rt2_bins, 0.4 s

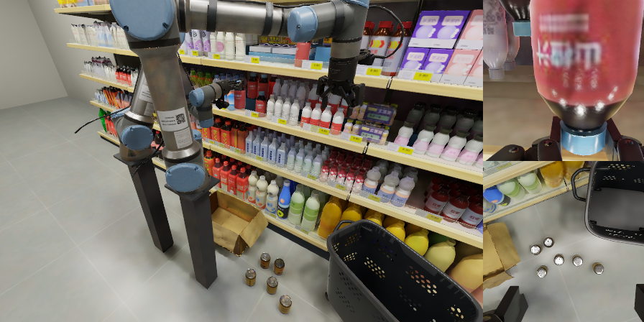R 283 -630 1052, 16 -6 -99, -34 -94 0, 88. L 532 -58 1029, 99 -10 7, 10 99 0, 33. Camera -455 -775 1298, 69 49 -54, 58 -81 0

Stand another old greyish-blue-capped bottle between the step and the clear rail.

0 128 128 128 128 128 128 1 191 125 124 128 128 129 255
